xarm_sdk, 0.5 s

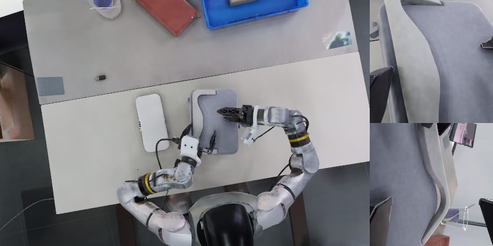R 305 -84 189, 28 87 -41, 28 33 90, 63. L 270 -9 179, 73 -54 -42, -47 -84 27, 76. Camera 259 50 1327, 4 -1 -100, -22 -97 0
right.set_servo_cartesian([304.6, -83.9, 189.3, 114.4, -8.6, 158.1])
right.set_gripper_position(656)
left.set_servo_cartesian([269.9, -8.6, 179.0, 147.6, -59.9, -0.1])
left.set_gripper_position(792)

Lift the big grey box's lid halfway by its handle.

right.set_servo_cartesian([303.0, -85.4, 182.6, 115.8, -9.2, 157.9])
right.set_gripper_position(683)
left.set_servo_cartesian([268.2, -12.7, 187.2, 145.0, -61.2, -0.4])
left.set_gripper_position(786)
